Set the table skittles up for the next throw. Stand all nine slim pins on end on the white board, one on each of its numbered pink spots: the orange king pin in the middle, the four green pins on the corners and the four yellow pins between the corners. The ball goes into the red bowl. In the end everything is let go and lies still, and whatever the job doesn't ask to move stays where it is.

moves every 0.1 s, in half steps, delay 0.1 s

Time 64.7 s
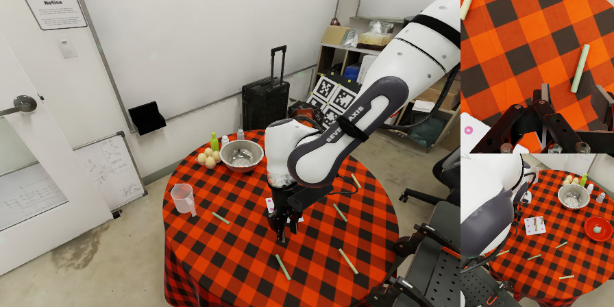C538 R540653340511591460418486445049e617511343

R473558470474534461500
R474560474476532463500
R482550485482524472500
R487548492489518479500
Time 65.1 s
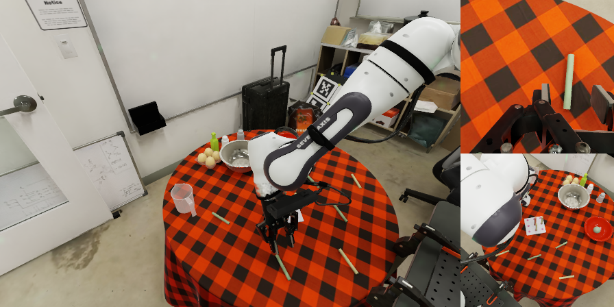C538 R536659334519583447409495460049e609522345

R492542497492512485500
R496534501496510488500
R500526502497506490500
R503522504499506490500
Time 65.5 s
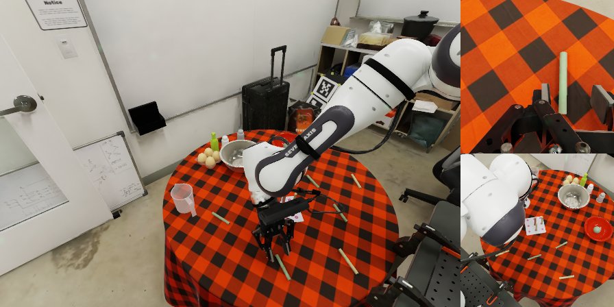C538 R534666332519580443407497464049e606530347

R505520507499504492500
R507520507501504492500
R507518509501502492500
R507518509501502492500
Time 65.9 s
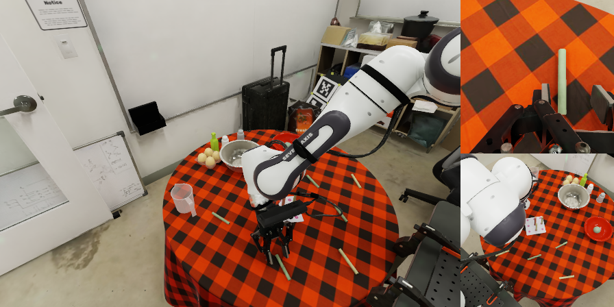C538 R533668331519579442406498465049e605533347

R507518509501502494500
R509516509501502494500
R509514509501502494500
R510510511501502494500
